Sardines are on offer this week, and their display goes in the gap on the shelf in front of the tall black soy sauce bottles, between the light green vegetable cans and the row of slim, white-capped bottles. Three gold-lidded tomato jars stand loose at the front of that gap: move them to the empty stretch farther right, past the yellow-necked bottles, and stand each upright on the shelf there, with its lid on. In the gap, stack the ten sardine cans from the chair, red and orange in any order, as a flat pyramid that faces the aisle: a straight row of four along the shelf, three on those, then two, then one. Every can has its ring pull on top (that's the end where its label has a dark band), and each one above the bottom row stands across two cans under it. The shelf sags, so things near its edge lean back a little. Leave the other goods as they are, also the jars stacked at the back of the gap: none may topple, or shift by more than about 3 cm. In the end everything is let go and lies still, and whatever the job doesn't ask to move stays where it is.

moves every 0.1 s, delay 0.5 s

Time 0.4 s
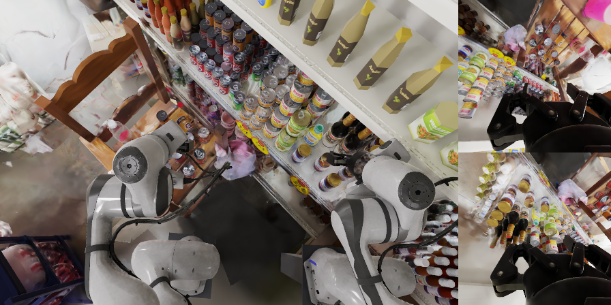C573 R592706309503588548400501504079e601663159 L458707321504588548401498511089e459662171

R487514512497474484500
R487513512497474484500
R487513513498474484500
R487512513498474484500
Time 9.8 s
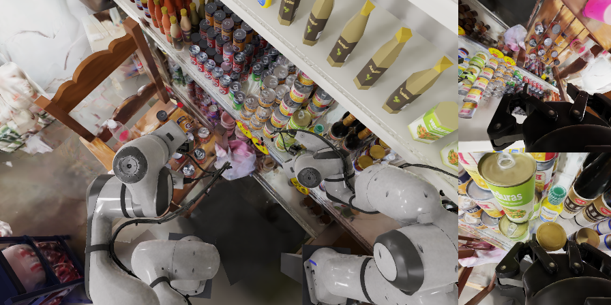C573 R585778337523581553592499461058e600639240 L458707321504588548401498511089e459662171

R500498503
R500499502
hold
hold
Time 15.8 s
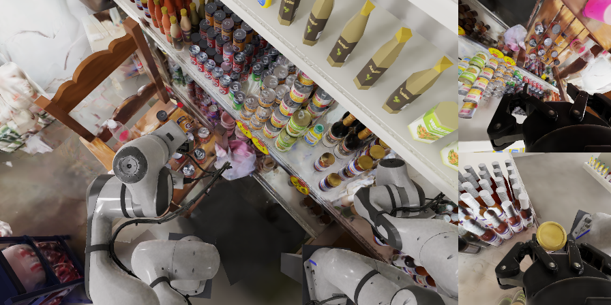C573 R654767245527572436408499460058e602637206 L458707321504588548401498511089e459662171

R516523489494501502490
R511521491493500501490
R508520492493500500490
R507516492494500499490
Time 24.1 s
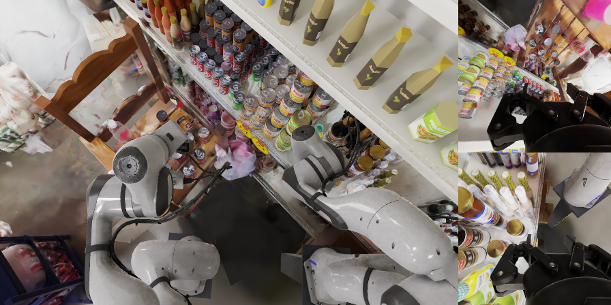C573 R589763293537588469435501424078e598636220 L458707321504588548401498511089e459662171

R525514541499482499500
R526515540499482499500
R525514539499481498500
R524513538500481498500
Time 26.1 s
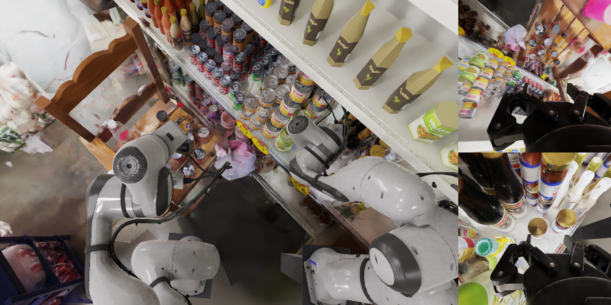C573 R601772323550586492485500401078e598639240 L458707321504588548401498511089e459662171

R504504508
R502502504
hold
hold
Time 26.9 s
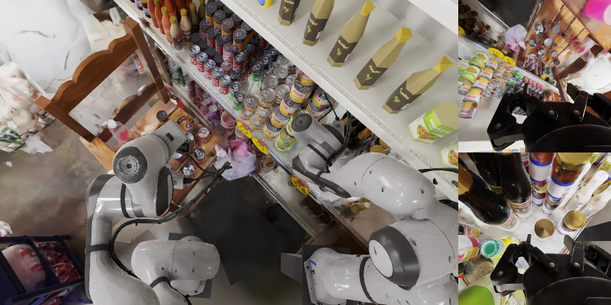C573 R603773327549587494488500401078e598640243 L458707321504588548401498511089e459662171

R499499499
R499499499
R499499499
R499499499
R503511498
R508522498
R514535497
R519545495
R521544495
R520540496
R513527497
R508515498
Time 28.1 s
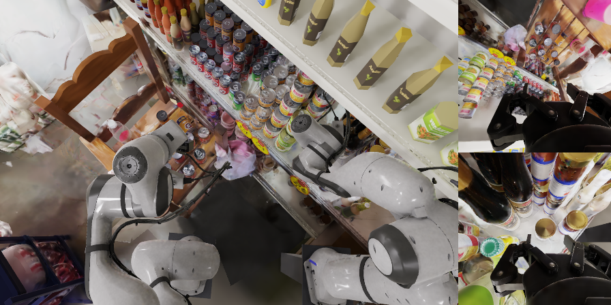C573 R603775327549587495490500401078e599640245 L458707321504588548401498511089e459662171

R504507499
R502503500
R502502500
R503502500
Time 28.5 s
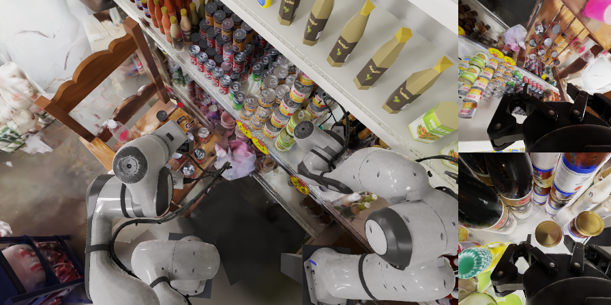C573 R608786326550587494490499400078e599643251 L458707321504588548401498511089e459662171

R503502499
R502503499
R502503499
R501502498
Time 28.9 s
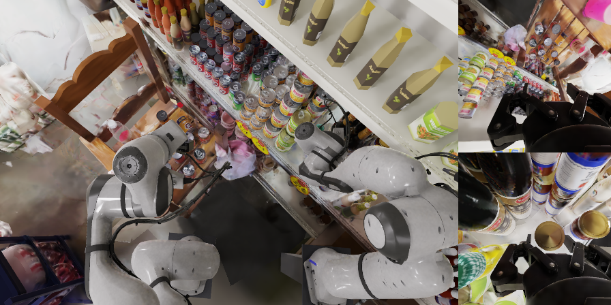C573 R609788326549587494490499401078e600644253 L458707321504588548401498511089e459662171

R500502498500500500460
R500501499500499500460
R500500499500499499460
R500500499500500499460
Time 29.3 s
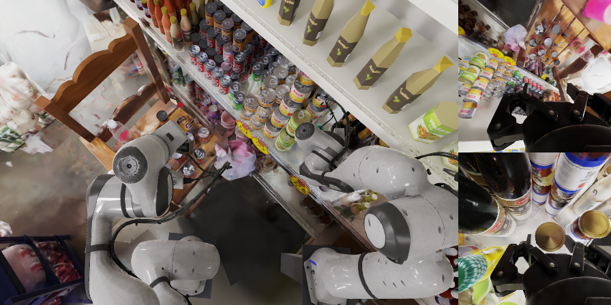C573 R610789326549587494488500401078e600644254 L458707321504588548401498511089e459662171

R500499499499500500460
R499499499499500500460
R499499499499500500460
hold
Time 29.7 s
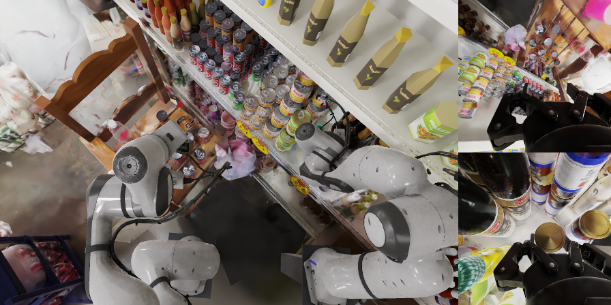C573 R610789326549587494488500401062e600644254 L458707321504588548401498511089e459662171

hold
hold
hold
R499490499
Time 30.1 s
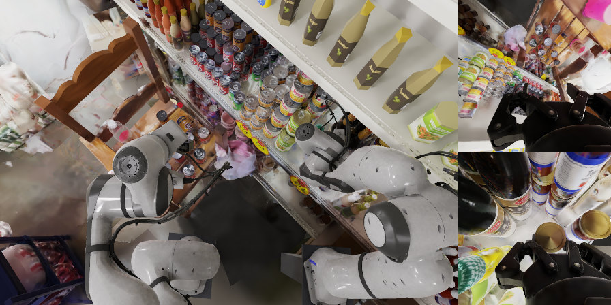C573 R610789326549587495488500401058e600644253 L458707321504588548401498511089e459662171

R499481499
R500467499
R500454500
R501456501
R501464501
R501475499
R501484497
R501488496
R501490497
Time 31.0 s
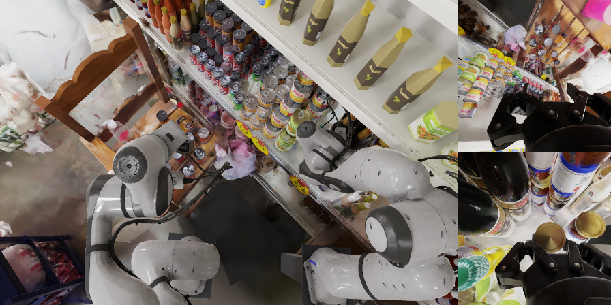C573 R610784326549587493487499401058e600642251 L458707321504588548401498511089e459662171

R501492499
R501494500
R501497500
hold
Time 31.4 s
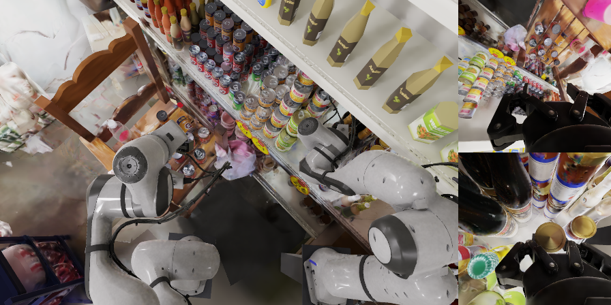C573 R610780326549587494488500401058e600641247 L458707321504588548401498511089e459662171

hold
R500502501
R500502501
R500502501
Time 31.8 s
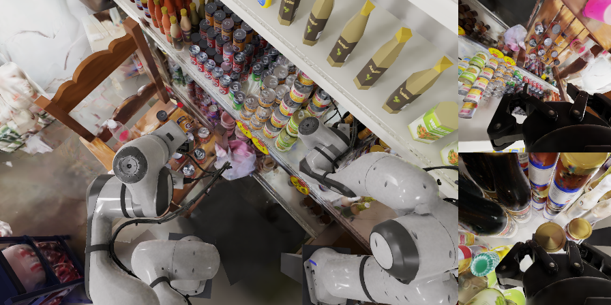C573 R610777326550587494488500401058e600640245 L458707321504588548401498511089e459662171

R500502501
R500502501
R500502501
R500502501
R492496495500505501490
R484491489500509502490
R475483481499514504490
R469475478500518504490
R474475482501516503490
R473473481501517502490
R471473479501518502490
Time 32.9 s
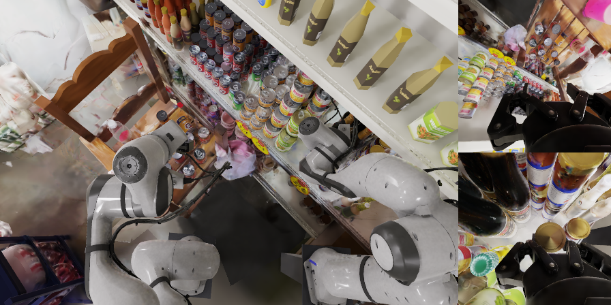C573 R609777324548587491485498401058e600640243 L458707321504588548401498511089e459662171

R475476481500517502490
R473475480500518502490
R471474479500519503490
R475477482501517502490
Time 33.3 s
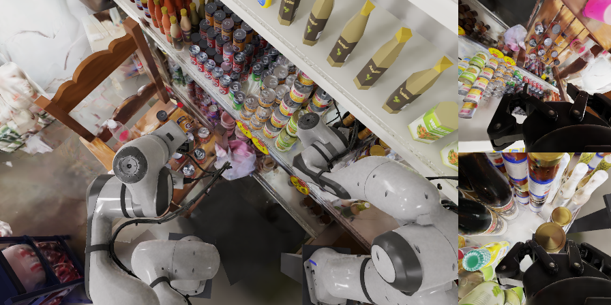C573 R601773318542589483472495404058e599639240 L458707321504588548401498511089e459662171

R481476476500517500490
R487476468498518498490
R492479468498516498490
R505484466497513495490
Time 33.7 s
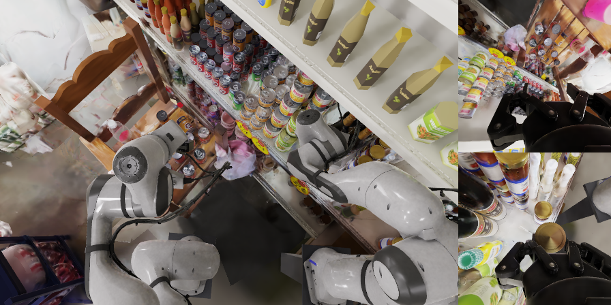C573 R592767311533591474455491411058e598638233 L458707321504588548401498511089e459662171

R517489463496510493490
R524492460495509492490
R529494459495508491490
R533495460495507490490
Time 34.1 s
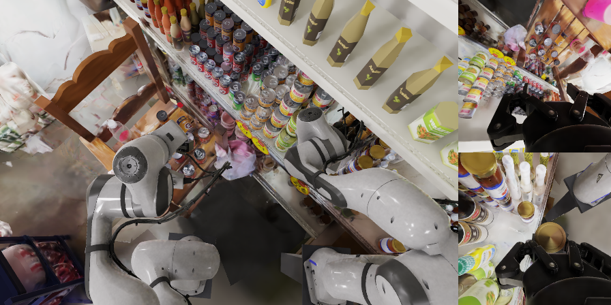C573 R587762304528590468444488418058e598637229 L458707321504588548401498511089e459662171

R535494462495507490490
R538494463495506489490
R540494464496505489490
R540494465496505488490
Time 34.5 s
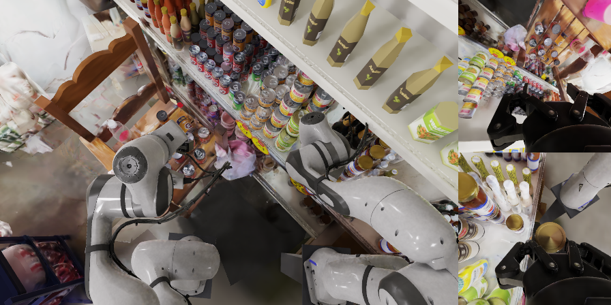C573 R591759292530586458437485424058e599636223 L458707321504588548401498511089e459662171

R541493464496505488490
R541493463495505488490
R540493464496504488490
R542494466496504488490
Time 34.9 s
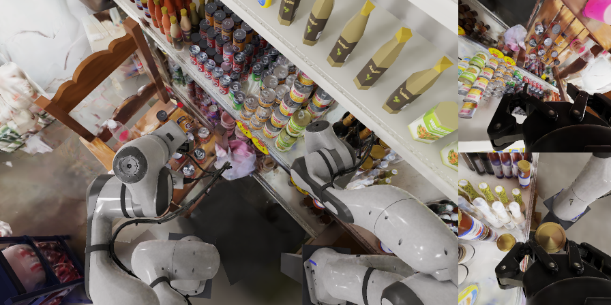C573 R598759281533581451433483428058e599636218 L458707321504588548401498511089e459662171

R543495467497504488490
R543496469497504489490
R547499476500503491490
R550502483503502493490
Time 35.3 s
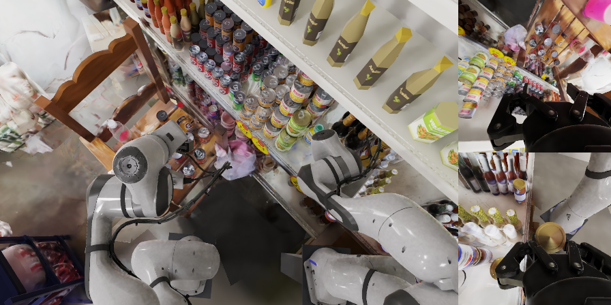C573 R608759270537574443429483432058e600636214 L458707321504588548401498511089e459662171

R549504489505501494490
R549509497508499497490
R550512503509498499490
R547513505509497500490
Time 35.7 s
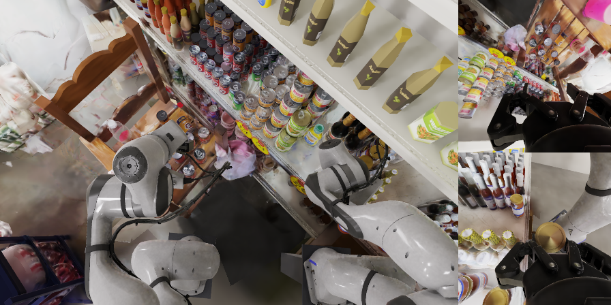C573 R618759260541567438426485435058e600637211 L458707321504588548401498511089e459662171

R548513507510497501490
R549514508510496501490
R545513508510496501490
R546513507510496501490
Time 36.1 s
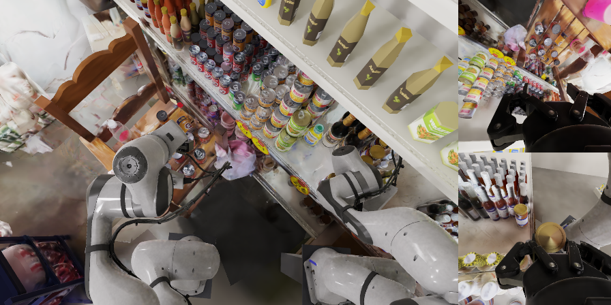C573 R631761256542566438424489436058e600637207 L458707321504588548401498511089e459662171

R547514508510496501490
R545513508509496501490
R546514508509496501490
R547516508508496501490
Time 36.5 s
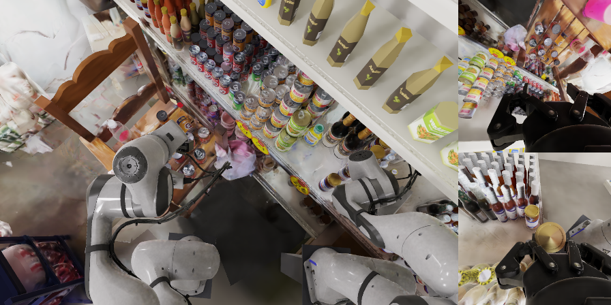C573 R644765257542571444425493435058e601637206 L458707321504588548401498511089e459662171

R544516508508496501490
R546518508507497502490
R547518509507497502490
R546517511507497502490
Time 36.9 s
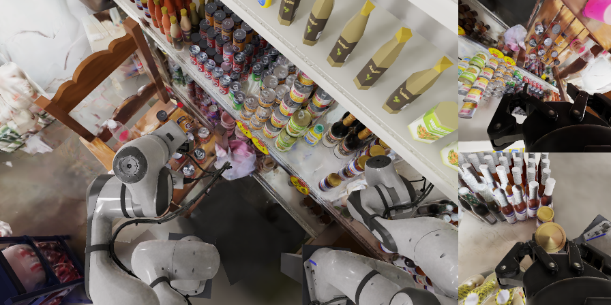C573 R657769258542577452426498432058e602637206 L458707321504588548401498511089e459662171

R539520510505497501490
R531523509504497500490
R524524509503497500490
R520522508503498500490
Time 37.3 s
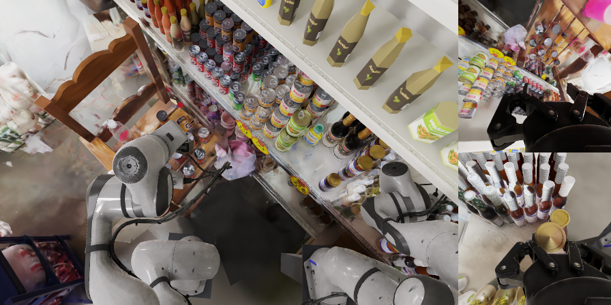C573 R667773259542581458427502431058e604637209 L458707321504588548401498511089e459662171

R516516508
R513514507
R510512507502500498490
R509513507502500498490
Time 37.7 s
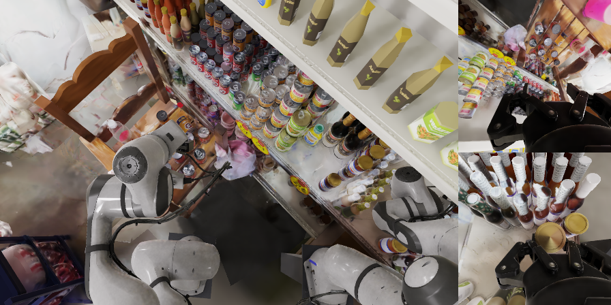C573 R676778260541583463429504430058e608636215 L458707321504588548401498511089e459662171

R508513506503500498490
R508513506503500498490
R508514506503500498490
R508511506503500498490
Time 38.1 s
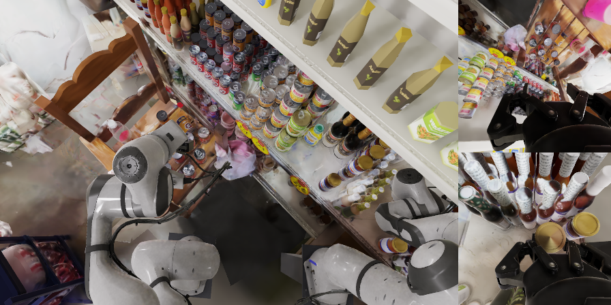C573 R679782260540584463430503429058e612637221 L458707321504588548401498511089e459662171

R508508506503500498490
R508505506503500498490
R508503505503500498490
R507503505503500498490
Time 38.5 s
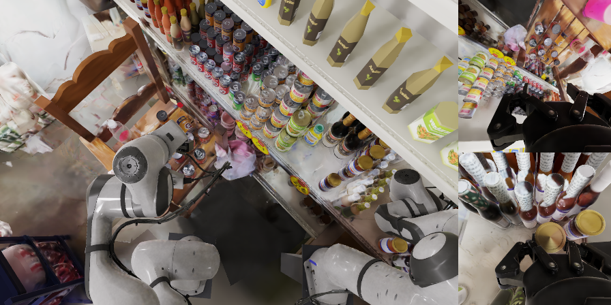C573 R679786260541584463430503429058e614637225 L458707321504588548401498511089e459662171

R507503505503500499490
R505503504
R504502502
R502501501
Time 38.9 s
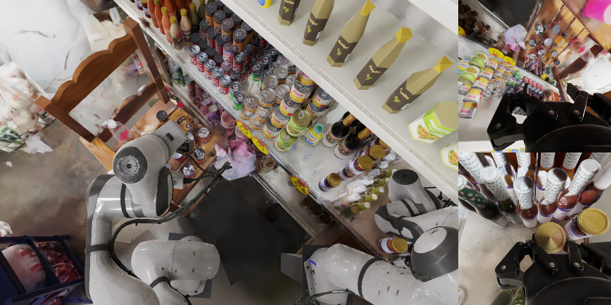C573 R679787260541584463430503429058e615637227 L458707321504588548401498511089e459662171

hold
hold
hold
hold
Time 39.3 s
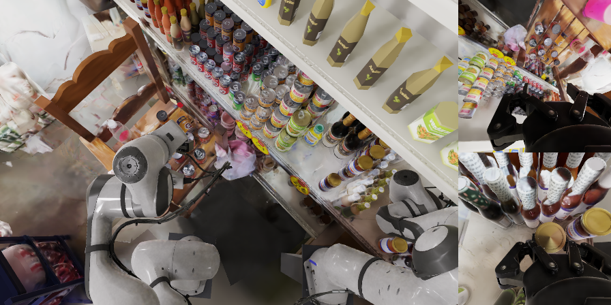C573 R680787261542584465430505429058e615637227 L458707321504588548401498511089e459662171

R499500500500500500521
R499500500500500500521
R499500500500500500521
R499500500500500500513
R498500499
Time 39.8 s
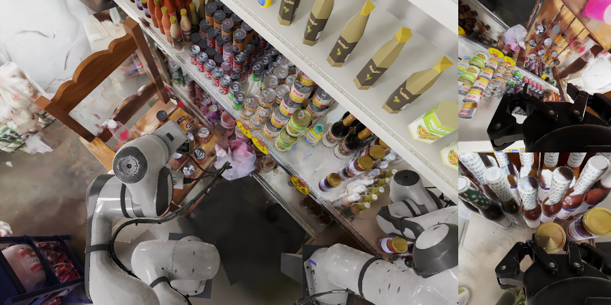C573 R681788262542584465430506429058e616638228 L458707321504588548401498511089e459662171

R498501499
R498501499
R498501499
R498501499
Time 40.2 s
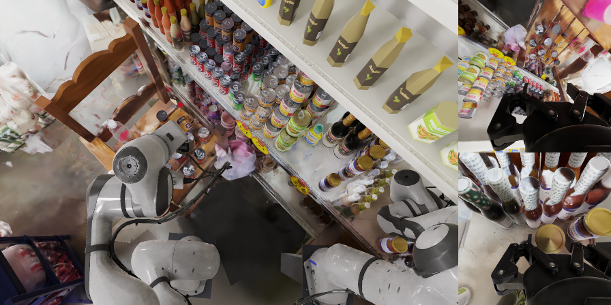C573 R681787262542584466430506429077e616638228 L458707321504588548401498511089e459662171

R498501499
R498501499
R498501499
R496493501
R494486503
R491472507
R487459508
R483449509
R479445508
R469451502497501500500
R459459495495503500500
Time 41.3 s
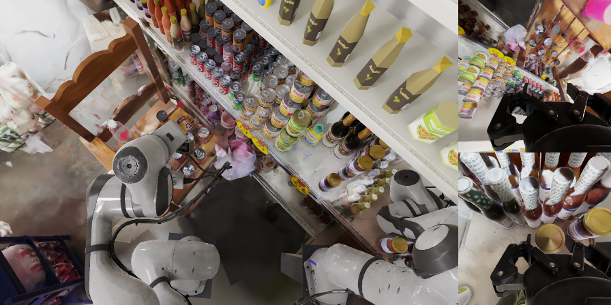C573 R681787262542584466430506429078e615637227 L458707321504588548401498511089e459662171

R460471492494503500500
R456480488493504500500
R454486485492506499500
R453490484492507498500
